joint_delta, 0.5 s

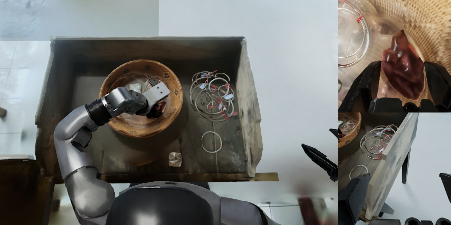R joints 35 -67 -80 -2 37 51 86, 170 -347 229, 72 41 -56, 46 -89 -6, 81. L joints -72 48 -62 0 -76 66 0, 303 56 20, 23 -35 -91, -82 -57 2, 49. Camera 74 -1 665, 32 2 -95, 5 -100 0

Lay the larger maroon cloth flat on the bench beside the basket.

L334543467491516605321493
